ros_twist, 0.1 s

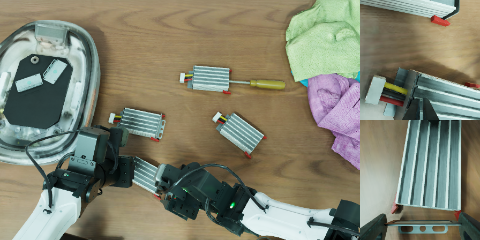R 160 45 32, 25 61 -75, 93 -38 0, 64. L 213 142 47, 33 -40 -85, -14 -91 38, 3. Camera 30 27 906, 33 -1 -94, 0 -100 1

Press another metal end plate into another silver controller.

right_twist: {linear: {x: 0.018, y: -0.003, z: 0.001}, angular: {x: 0.00, y: 0.00, z: 0.00}}
right_gripper: {position: 0.050}
left_twist: {linear: {x: 0.001, y: -0.004, z: -0.001}, angular: {x: 0.03, y: -0.01, z: -0.03}}
left_gripper: {position: 0.003}
